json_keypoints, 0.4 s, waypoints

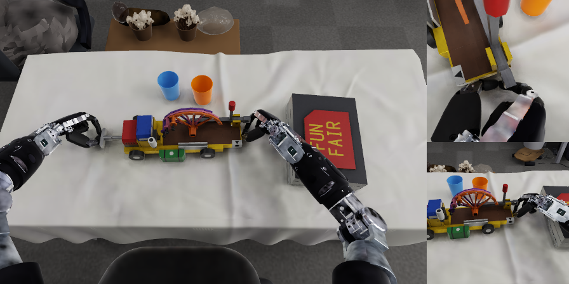R 499 -120 13, 18 54 -82, 95 -32 0, 0, tips 27 31 139, 16 53 137, 2 26 75, -14 30 76, -32 34 79. L 482 300 16, 2 -64 -77, 100 3 1, 0, tips -16 37 136, -5 62 132, 6 33 70, 22 35 69, 39 39 69. Camera 112 -23 772, 42 0 -91, -1 -100 0
{"right": {"points": [477.5, -184.7, 111.9, 489.9, -116.9, 13.2, 508.8, -123.4, 13.1], "thumb": [27.4, 31.3, 138.6], "index": [15.8, 53.5, 136.7], "middle": [1.8, 26.4, 74.8], "ring": [-14.4, 29.6, 76.1], "little": [-31.7, 33.7, 78.9]}, "left": {"points": [479.5, 376.9, 108.1, 492.2, 300.5, 15.9, 472.2, 300.0, 15.7], "thumb": [-15.7, 37.1, 135.7], "index": [-4.8, 61.6, 132.4], "middle": [5.7, 33.1, 69.6], "ring": [22.1, 34.6, 68.6], "little": [38.7, 38.7, 69.5]}}

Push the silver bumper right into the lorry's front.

{"right": {"points": [477.4, -184.7, 112.0, 490.0, -117.0, 13.2, 508.9, -123.5, 13.2], "thumb": [27.4, 31.1, 138.7], "index": [15.7, 53.1, 136.5], "middle": [1.8, 26.4, 74.7]}, "left": {"points": [480.4, 365.3, 108.4, 492.4, 288.1, 16.8, 472.4, 287.8, 16.6], "thumb": [-15.7, 37.0, 135.7], "index": [-4.8, 61.5, 132.3]}}
